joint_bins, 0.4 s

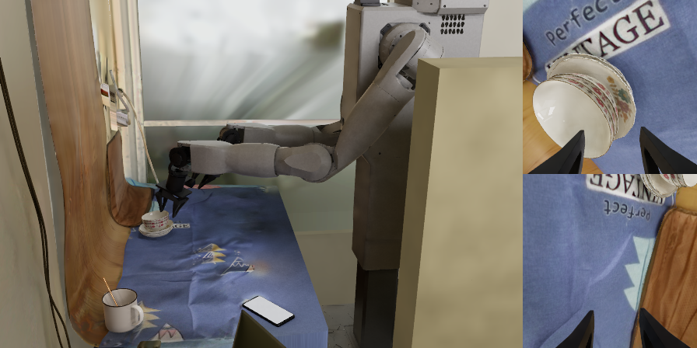R joints -9 -14 15 93 75 -7 61, 642 -166 112, 59 11 -80, 79 11 60, 35. L joints 38 3 -32 -55 -73 -7 71, 737 16 86, 26 -10 -96, -81 51 -28, 45. Torso joints -241. Base. Camera 644 1881 892, -11 -93 -34, -99 12 0

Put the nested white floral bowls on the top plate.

128 128 128 128 128 128 128 102 111 144 135 67 134 134 165 128 128 128 128 128
